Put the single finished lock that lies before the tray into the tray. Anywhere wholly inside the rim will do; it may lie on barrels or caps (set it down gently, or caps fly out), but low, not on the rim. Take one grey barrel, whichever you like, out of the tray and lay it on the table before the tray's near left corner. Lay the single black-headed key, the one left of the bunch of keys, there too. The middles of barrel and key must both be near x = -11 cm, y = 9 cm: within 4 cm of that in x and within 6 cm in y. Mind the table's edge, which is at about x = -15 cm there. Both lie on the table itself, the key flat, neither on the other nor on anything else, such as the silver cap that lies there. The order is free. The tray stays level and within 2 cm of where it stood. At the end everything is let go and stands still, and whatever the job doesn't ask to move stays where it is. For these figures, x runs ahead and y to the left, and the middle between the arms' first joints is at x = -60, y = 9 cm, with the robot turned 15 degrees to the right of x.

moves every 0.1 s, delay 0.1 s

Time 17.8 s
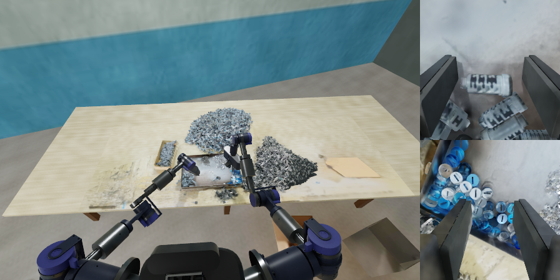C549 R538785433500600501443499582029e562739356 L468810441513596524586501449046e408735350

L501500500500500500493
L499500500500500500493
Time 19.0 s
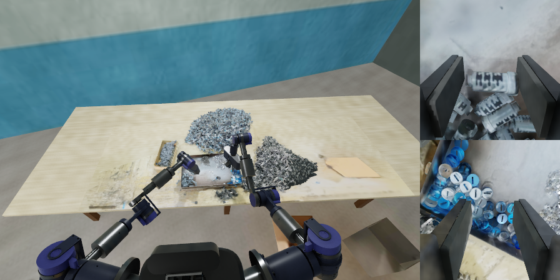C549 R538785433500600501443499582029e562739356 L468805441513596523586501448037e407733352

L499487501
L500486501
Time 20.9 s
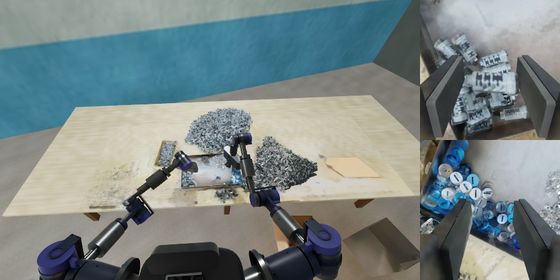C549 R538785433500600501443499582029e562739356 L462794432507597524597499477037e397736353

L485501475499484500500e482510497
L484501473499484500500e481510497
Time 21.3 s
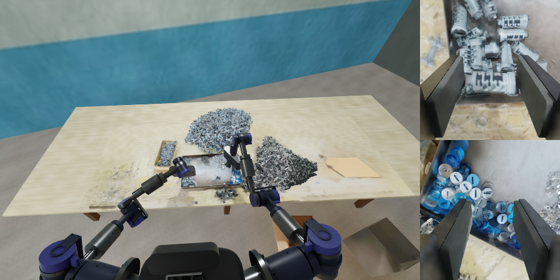C549 R538785433500600501443499582029e562739356 L457794423502597523600498499037e390739352

L482503469500485501500e482509495
L481504469500485502500e483509495
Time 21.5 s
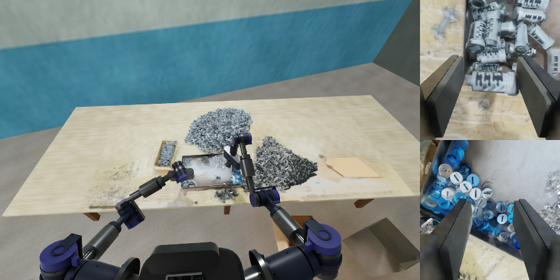C549 R538785433500600501443499582029e562739356 L453794414498597523599498515037e385742350

L482504469500486502500e484507495
L483504470501488501500e483507495
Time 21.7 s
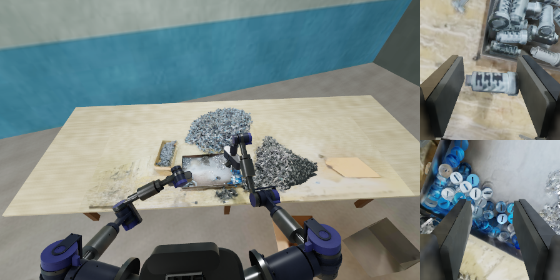C549 R538785433500600501443499582029e562739356 L450795407494597523596500527037e382744349

L483503473501489501500e484507495
L484503476500490501500e487505496
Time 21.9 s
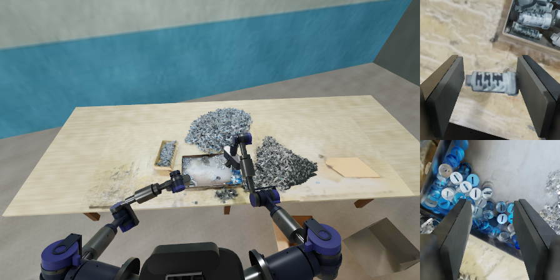C549 R538785433500600501443499582029e562739356 L446795401491597523593500536037e379745348

L487503479501491501500e489504496
L489502483501493501500e492504497
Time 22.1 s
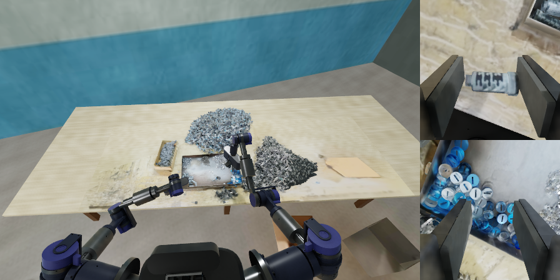C549 R538785433500600501443499582029e562739356 L443796396489597523590500543037e376746347

L492502487500496501500e494503497
L495501493500498500500e496501499
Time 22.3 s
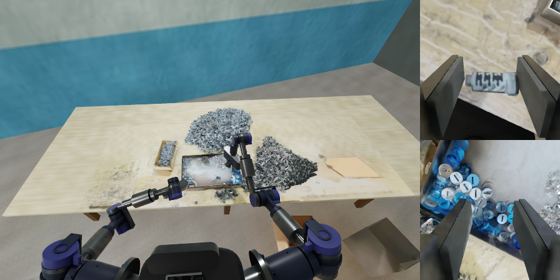C549 R538785433500600501443499582029e562739356 L442796393487597523589501546037e375747346

L498500497e498501499
hold
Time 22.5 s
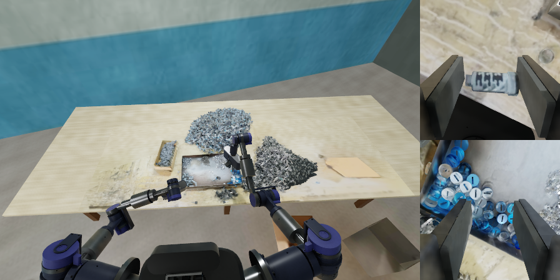C549 R538785433500600501443499582029e562739356 L441796391487597522588501548037e374747346

hold
hold
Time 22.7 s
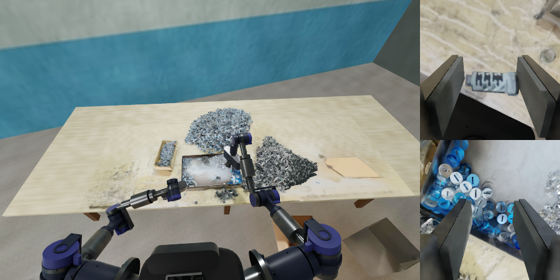C549 R538785433500600501443499582029e562739356 L441797391487597522588501548037e374747346

hold
L500506500
L500512500
L500513500
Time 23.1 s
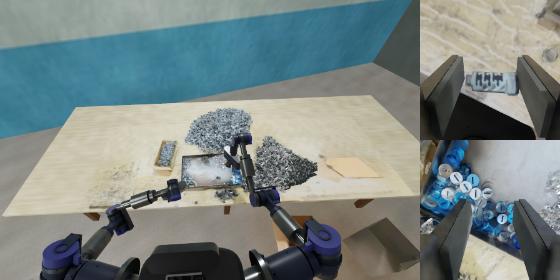C549 R538785433500600501443499582029e562739356 L440798390487597522588501548037e373748345

L500513500
L500513500
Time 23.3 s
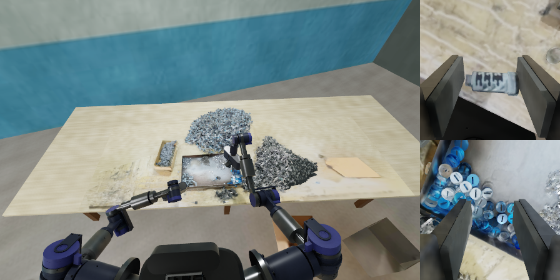C549 R538785433500600501443499582029e562739356 L440801390487597522588501548037e373749345

L499512500
L499507500
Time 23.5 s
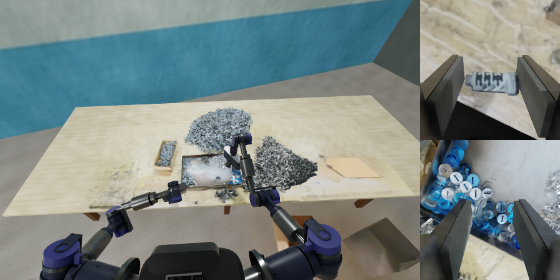C549 R538785433500600501443499582029e562739356 L440803390487597522588501548037e373749344

L500507500
L500509500
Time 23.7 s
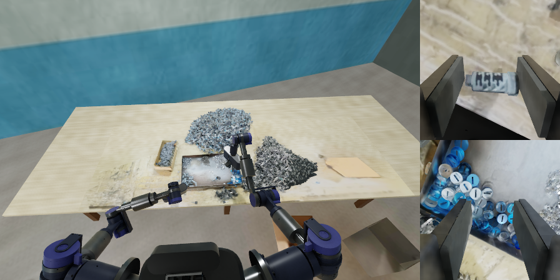C549 R538785433500600501443499582029e562739356 L440805390487597522588501548037e372750343

L500508500
L500507500
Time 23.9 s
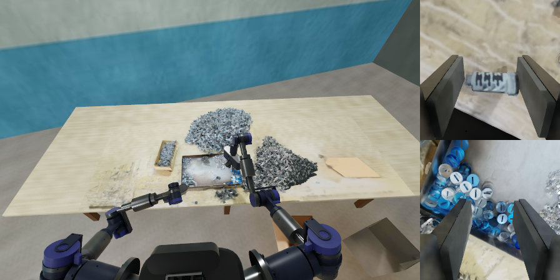C549 R538785433500600501443499582029e562739356 L440806390487597522588501548037e372750343

L500508500
L500505500
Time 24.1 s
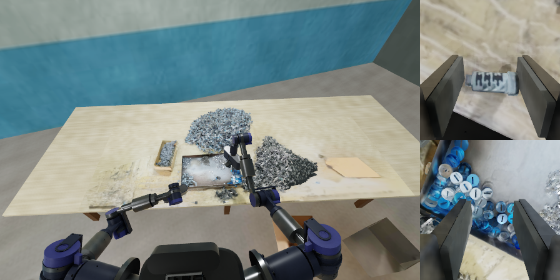C549 R538785433500600501443499582028e562739356 L440808391487597522588501548037e372751343

L499503500
L500503500
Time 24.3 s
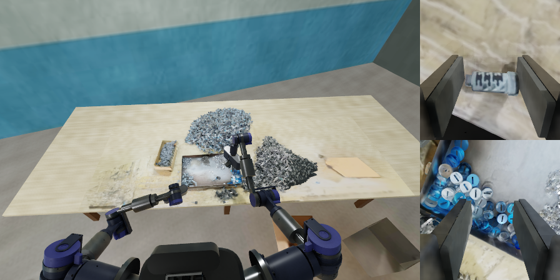C549 R538785433500600501443499582028e562739356 L440809390487597522588501548037e372751342

L500502500500500501514
L500500500500500501513
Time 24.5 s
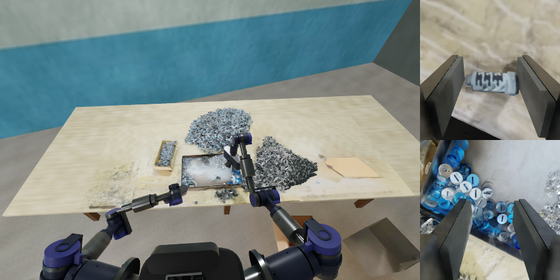C549 R538785433500600501443499582028e562739356 L440810391486597522587501548042e372751342

hold
hold
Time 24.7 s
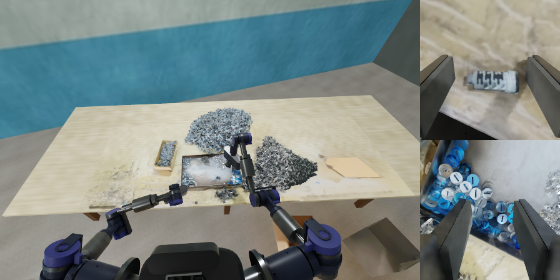C549 R538785433500600501443499582028e562739356 L440810390486597522588502548050e372751342

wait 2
L500494500
L499489500
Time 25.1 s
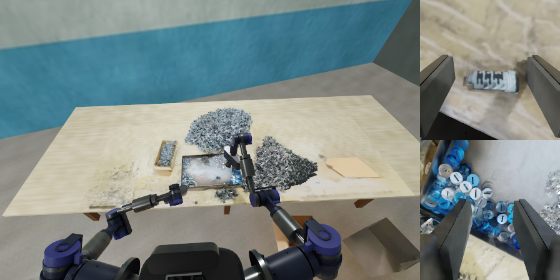C549 R538785433500600501443499582028e562739356 L440810391486597522587502548050e372751342

L500491500
L501491500
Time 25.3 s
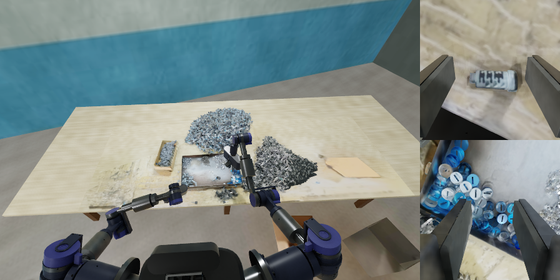C549 R538785433500600501443499582028e562739356 L440808391486596522588502548050e372751343

L500488500
L500491500
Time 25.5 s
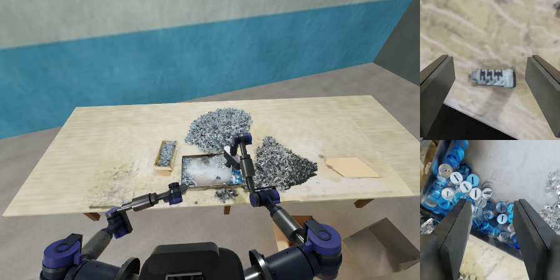C549 R538785433500600501443499582028e562739356 L440806391486596522588502548050e373750343

L500497500
hold
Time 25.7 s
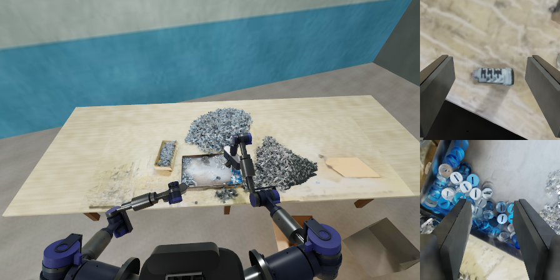C549 R538785433500600501443499582028e562739356 L440804391486596522588502548050e373750344

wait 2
L502500500500498499500e501500500
L509502499499493497500e506499501
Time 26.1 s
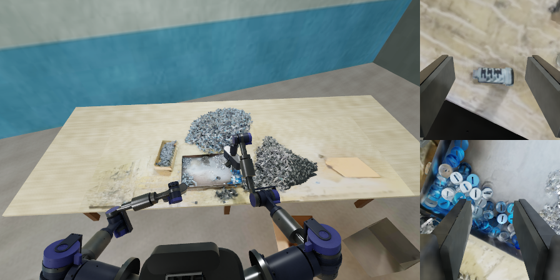C549 R538785433500600501443499582028e562739356 L440804391486596522587502549050e373750344

L518503498498488495500e513497503
L525504497497483494500e518495504
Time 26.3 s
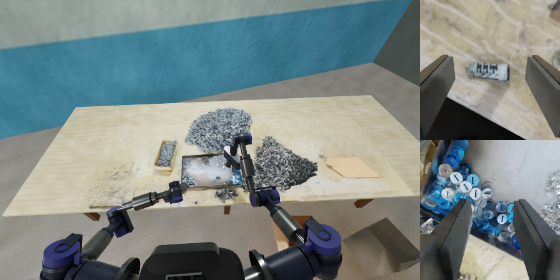C549 R538785433500600501443499582028e562739356 L441805390486597521585501553050e374749344

L530505495497479493500e522494505
L535504493496477493500e524493504
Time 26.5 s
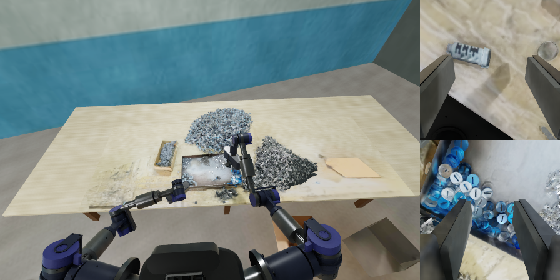C549 R538785433500600501443499582028e562739356 L448806390489598516574497567050e379748345

L537503492495476493500e527492504
L537502492495475493500e526492503
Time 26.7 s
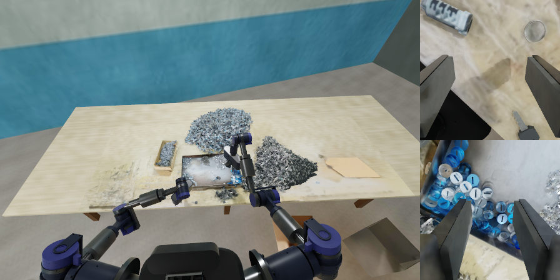C549 R538785433500600501443499582028e562739356 L454807389491599513564496577050e383747346

L535501491495475494500e524491503
L532500491495478495500e522491502
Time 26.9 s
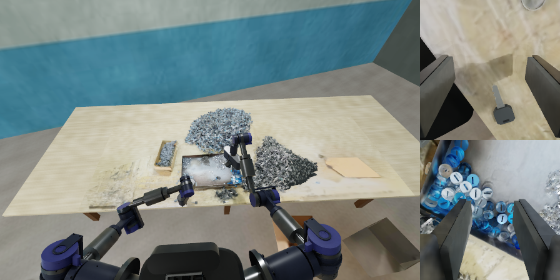C549 R538785433500600501443499582028e562739356 L462807387494600508547496588050e388745347

L527500492496481496500e519493501
L520500494497486498500e515494501
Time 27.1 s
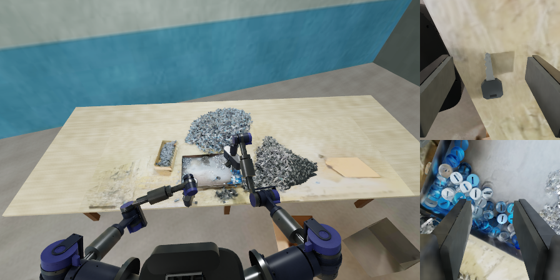C549 R538785433500600501443499582028e562739356 L469808386497600504530497595050e393744348

L512499497498492499500e510496501
L505499499499497499500e504499500
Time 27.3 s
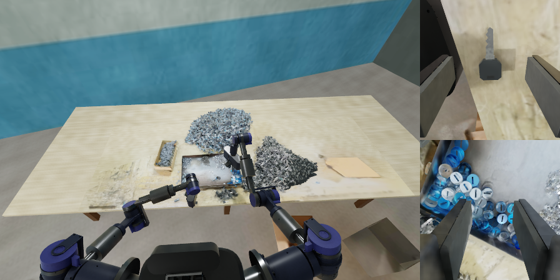C549 R538785433500600501443499582028e562739356 L473808384499600501519499598050e396742348

hold
hold
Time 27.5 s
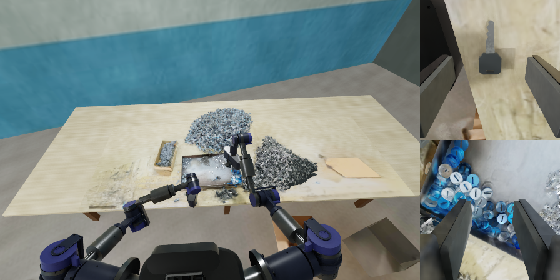C549 R538785433500600501443499582028e562739356 L474807384500600500516500599050e397742348

hold
hold
L501501500500500500482
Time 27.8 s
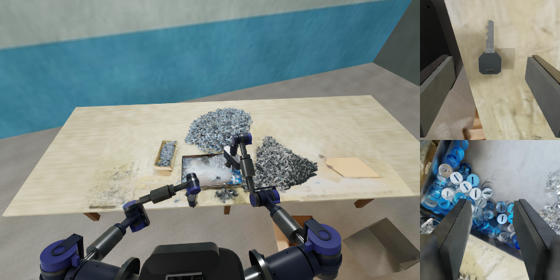C549 R538785433500600501443499582028e562739356 L474807384500600500516500599050e397742348

L502502500500499500482
L501503500500499500494
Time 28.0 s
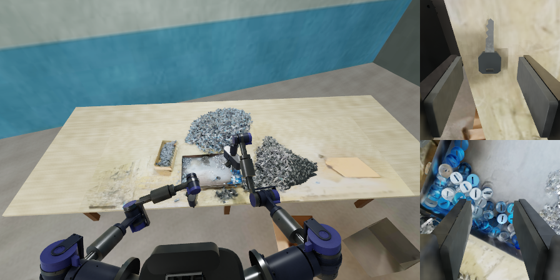C549 R538785433500600501443499582028e562739356 L475808384500600500516500599036e397742348

L501502500
L500502500e505507493
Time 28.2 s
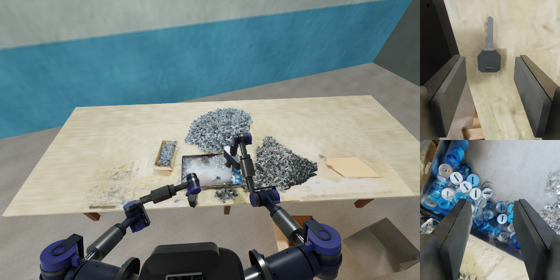C549 R538785433500600501443499582028e562739356 L475808384500600500516500599034e398742348

L500502500e505509491
L501503499
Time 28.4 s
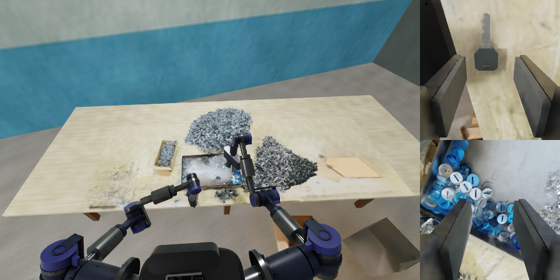C549 R538785433500600501443499582028e562739356 L476808385501600501515499599034e398743347

L500503499
L500502500
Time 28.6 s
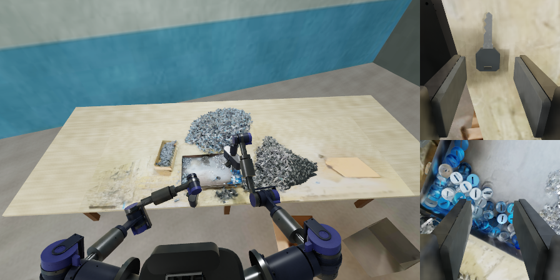C549 R538785433500600501443499582028e562739356 L476809384501600500515499599034e399744346

L500503500
L500503500
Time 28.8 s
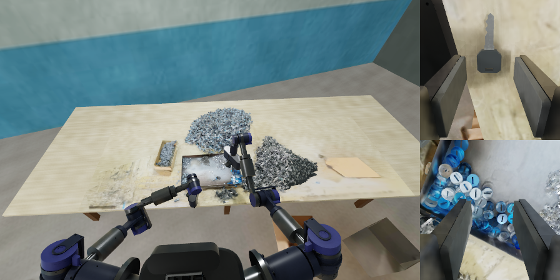C549 R538785433500600501443499582028e562739356 L476809384500600500515500599034e399744346

L500503500e503505494
L500502500e504506493
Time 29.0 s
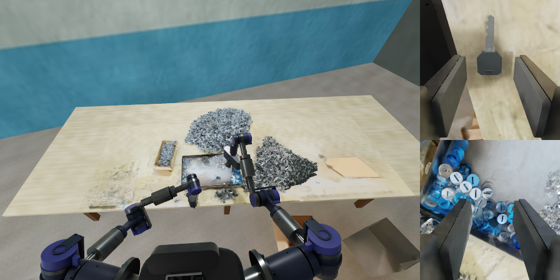C549 R538785433500600501443499582028e562739356 L475810384500600500515499599034e399745345

hold
hold
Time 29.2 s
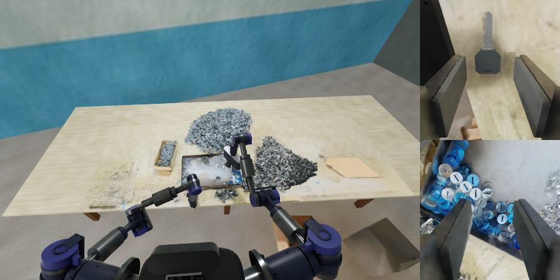C549 R538785433500600501443499582028e562739356 L476810384501600501515499599034e400746344

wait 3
L499502500
L497504500
L498503500
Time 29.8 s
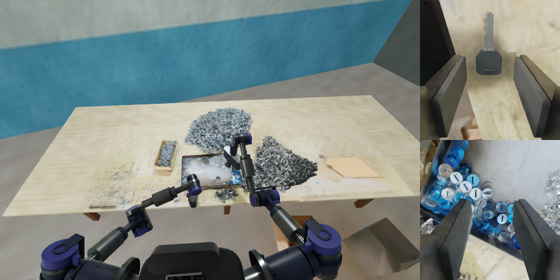C549 R538785433500600501443499582028e562739356 L476811384501600500515500599034e400746344

L499501500500500501495
L500500500500500501495
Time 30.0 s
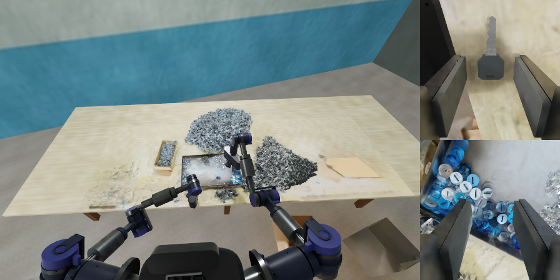C549 R538785433500600501443499582028e562739356 L475811384500600500515500599032e400747344

L501500500500500500493
L500500500500500500493
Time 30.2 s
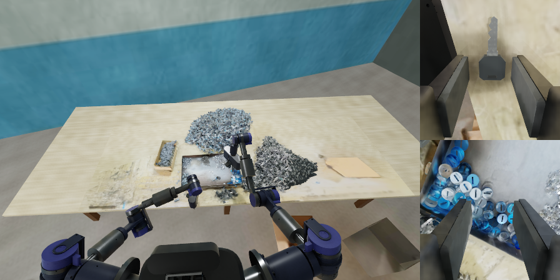C549 R538785433500600501443499582028e562739356 L475811384500600500515500599030e400747344

L500500500500500500493
L500500500500500500493
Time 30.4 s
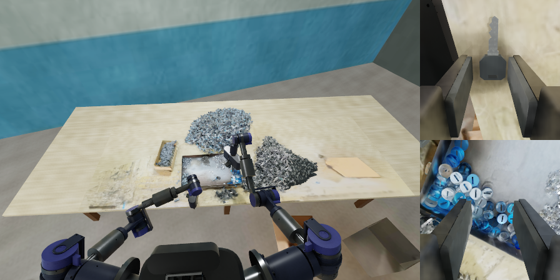C549 R538785433500600501443499582028e562739356 L475811384500600500516500599023e400747344

L500500500500500500493
L500500500500500500493
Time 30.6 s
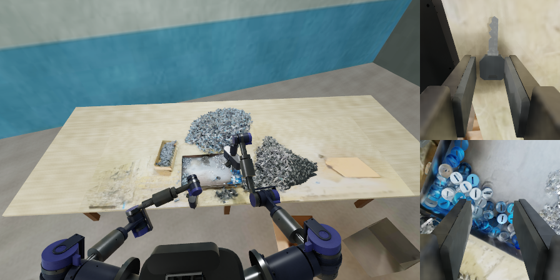C549 R538785433500600501443499582028e562739356 L475811384500600500516500599020e400747344

L500500500500500500493
L500500500500500500494
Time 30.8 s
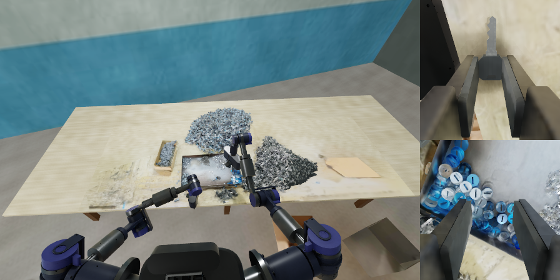C549 R538785433500600501443499582028e562739356 L475811384500600500515500599016e400747344

L500500500500500500495
L500500500500500500495
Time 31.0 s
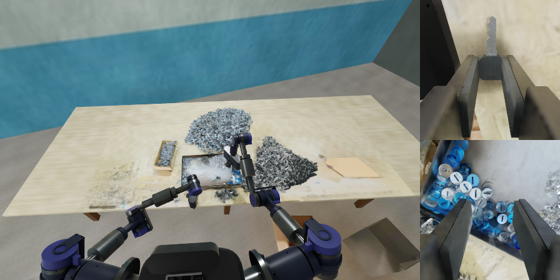C549 R538785433500600501443499582028e562739356 L475811384500600500515500599016e400747344

L500494500500500500507
L500488500
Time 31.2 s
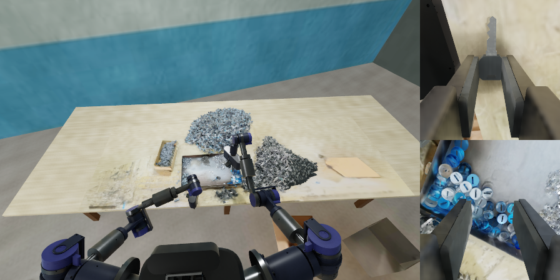C549 R538785433500600501443499582028e562739356 L475811384500600500516500599016e400746344

L500486500
L500491500
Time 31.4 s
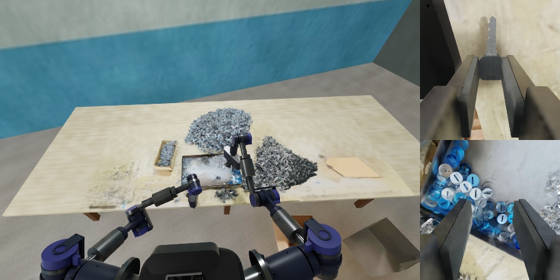C549 R538785433500600501443499582028e562739356 L475809384500600500516500599016e400746344

L500497500e503503496
Le503504496
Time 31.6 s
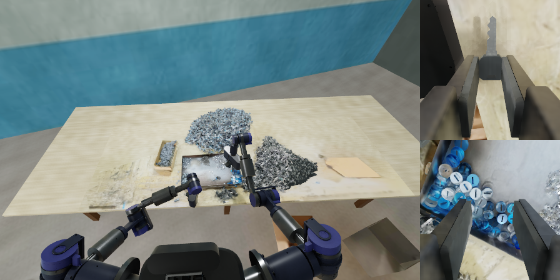C549 R538785433500600501443499582028e562739356 L475807384500600501516500599016e400746344

hold
hold
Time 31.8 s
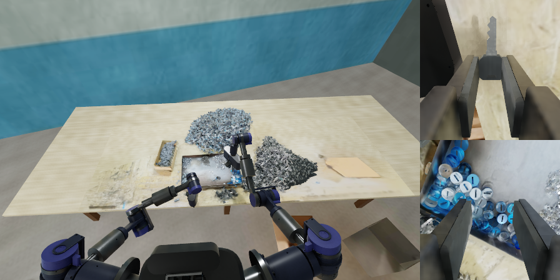C549 R538785433500600501443499582028e562739356 L475806385500600501515499599016e401746344

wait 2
L485502505e489507498
L455506514e469518493
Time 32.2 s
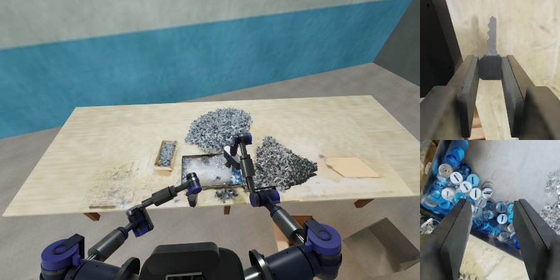C549 R538785433500600501443499582028e562739356 L474807385500600501516499599016e399747343

L448506515e465519492
L473504507e482509496
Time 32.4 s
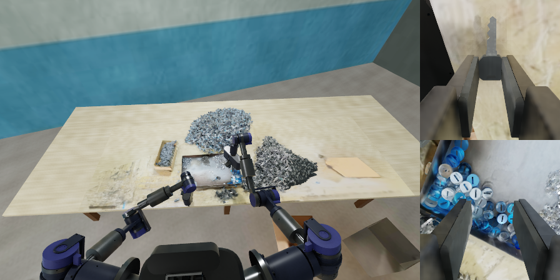C549 R538785433500600501443499582028e562739356 L463808387500600500516500599016e394750342

L494501502
hold
